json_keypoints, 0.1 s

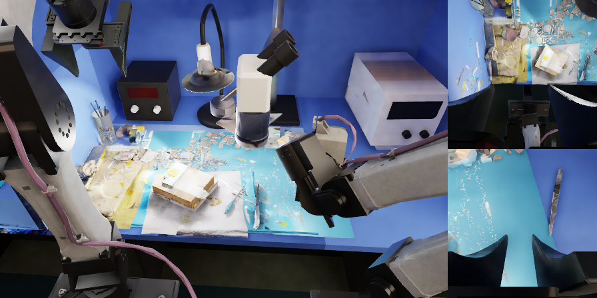R 250 -151 40, 84 -23 -50, -24 -97 5, 38. L 274 276 308, 50 0 -87, 2 -100 1, 87. Camera -241 -1 548, 77 8 -63, 8 -100 -3
{"right": {"points": [149.7, -123.4, 99.7, 256.8, -123.0, 38.3, 242.9, -179.5, 41.4]}, "left": {"points": [214.2, 276.1, 412.7, 274.9, 223.0, 309.0, 272.6, 330.0, 308.0]}}

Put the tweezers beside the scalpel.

{"right": {"points": [136.5, -89.5, 109.3, 245.5, -83.0, 51.9, 233.7, -139.5, 52.0]}, "left": {"points": [214.2, 276.1, 412.7, 274.9, 223.0, 309.0, 272.6, 330.0, 308.1]}}
